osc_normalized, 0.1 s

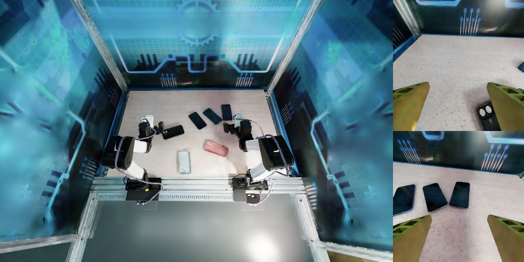R 378 -240 88, 89 17 -42, 20 -98 3, 93. L 377 288 81, 91 1 -42, 3 -100 3, 93. Camera -191 -5 972, 50 1 -87, 0 -100 -1

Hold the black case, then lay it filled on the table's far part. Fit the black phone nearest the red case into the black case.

[-0.001, 0.091, 0.002, -0.006, 0.032, 0.053, -1.00, -0.010, -0.009, -0.003, 0.012, 0.016, -0.070, -1.00]
